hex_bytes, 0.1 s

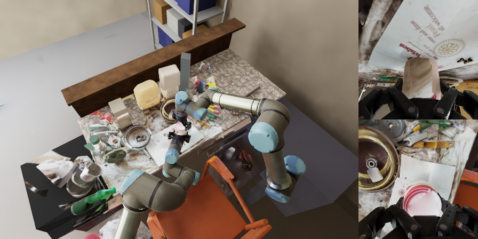R 16 1158 698, 1 100 0, 76 0 -66, 80. L 12 1204 679, 17 53 83, -98 1 20, 85. Camera 1267, 0 84 55, 100 0 0

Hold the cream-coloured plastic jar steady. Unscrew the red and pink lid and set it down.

80980A7627FA7F78078B7800800800800800800147
